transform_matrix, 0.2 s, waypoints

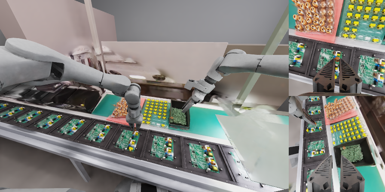R 434 -254 222, 16 32 -93, 91 -41 1, 33. L 372 89 99, 22 3 -98, -6 -100 -4, 17. Base. Camera -118 27 649, 87 0 -50, 0 -100 0
right matrix: 0.380 0.912 0.158 0.434 0.852 -0.411 0.324 -0.254 0.360 0.012 -0.933 0.222; gripper: 0.033
left matrix: 0.974 -0.063 0.215 0.372 -0.070 -0.997 0.028 0.089 0.213 -0.043 -0.976 0.099; gripper: 0.017
base: 0.000 0.000 0.000

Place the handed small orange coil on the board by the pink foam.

right matrix: 0.263 0.934 0.243 0.450 0.916 -0.320 0.241 -0.263 0.303 0.159 -0.940 0.212
left matrix: 0.980 -0.029 0.198 0.378 -0.042 -0.997 0.062 0.092 0.196 -0.069 -0.978 0.084; gripper: 0.010
